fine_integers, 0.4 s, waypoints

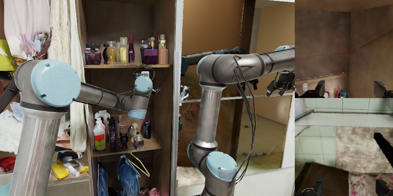R 265 -899 417, 48 0 -88, -2 100 -1, 88. L 462 -180 432, 92 -26 -30, -28 -96 0, 84. Camera -554 53 634, 95 -22 -22, -23 -97 0
26502,-89931,41664,-287,26387,-97,8758,46246,-17994,43157,23846,-3325,17472,8383

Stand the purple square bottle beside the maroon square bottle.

26504,-89933,41661,-288,26387,-111,8760,38558,-14602,57786,21325,-6060,17039,8457
